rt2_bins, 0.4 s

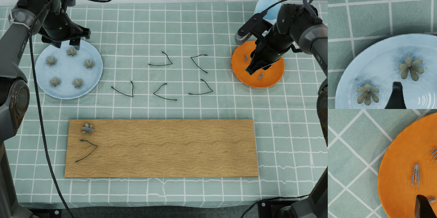R 397 -262 67, 10 9 -99, 69 -72 0, 14. L 465 231 68, 7 -2 -100, -14 -99 1, 44. Camera -2 10 847, 34 -3 -94, -3 -100 2

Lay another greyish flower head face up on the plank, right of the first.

0 128 128 128 128 128 128 217 128 129 111 128 128 128 144
